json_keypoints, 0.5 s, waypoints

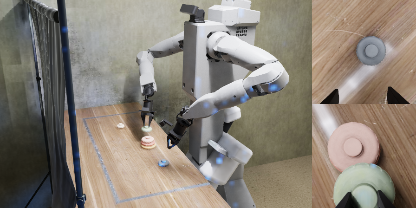R 399 -20 113, 20 38 -90, 89 -46 0, 26. L 374 314 138, 30 -29 -91, -70 -71 0, 49. Camera 951 1708 915, -31 -89 -34, -94 33 0
{"right": {"points": [374.7, -65.5, 221.2, 378.5, -9.5, 112.7, 419.3, -30.7, 112.9]}, "left": {"points": [337.4, 348.9, 247.2, 349.9, 289.2, 138.3, 397.9, 338.2, 138.6]}}

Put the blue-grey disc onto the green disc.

{"right": {"points": [373.6, -52.8, 227.2, 380.4, 1.7, 119.0, 412.5, -13.3, 119.3]}, "left": {"points": [337.0, 366.8, 246.3, 351.8, 305.9, 138.2, 399.0, 357.1, 138.2]}}
